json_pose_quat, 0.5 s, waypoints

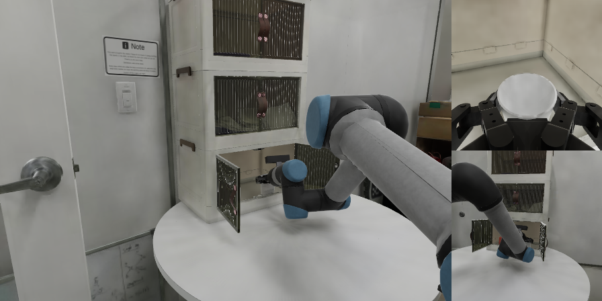R 903 -256 88, 85 -32 -42, -35 -94 0, 61. Camera 38 497 471, 83 -52 -21, -53 -85 -1
{"arm": {"position": [0.903, -0.256, 0.088], "rotation": [0.098, 0.829, -0.150, 0.530], "gripper": 0.061}}

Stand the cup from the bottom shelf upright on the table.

{"arm": {"position": [0.892, -0.251, 0.137], "rotation": [0.109, 0.777, -0.137, 0.605], "gripper": 0.020}}
